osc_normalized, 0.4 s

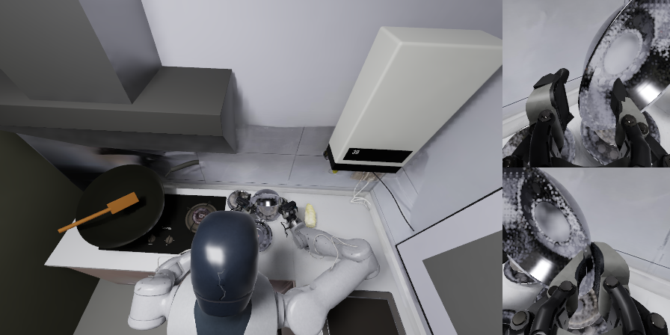R 532 -224 223, 87 50 8, 49 -87 4, 4. L 531 -73 222, 86 -50 8, -50 -86 -4, 41. Camera -49 -66 1205, 64 2 -77, 5 -100 2

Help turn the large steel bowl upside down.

[0.000, 0.000, 0.000, 0.000, 0.000, 0.000, 1.00, -0.046, 0.031, -0.005, 0.005, 0.001, 0.002, 0.31]
